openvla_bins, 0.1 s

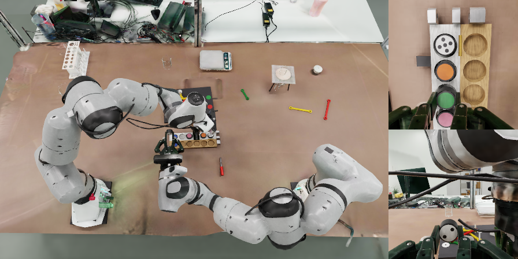R -116 25 1241, -3 -89 45, 100 -3 1, 29. L 9 27 1389, 0 45 89, 5 89 -45, 29. Camera 1286, 0 -45 -89

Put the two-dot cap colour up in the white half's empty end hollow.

128 128 128 128 128 128 1 128 128 128 128 128 128 0
